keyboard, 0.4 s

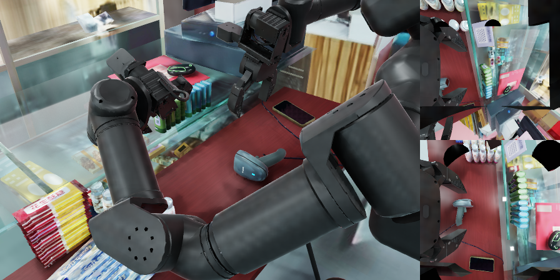R 100 523 881, -12 99 12, 69 -1 73, 108. L -109 493 818, 3 75 66, 73 -47 49, 108. Camera 694, 0 57 82, 100 0 0

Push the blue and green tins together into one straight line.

esc
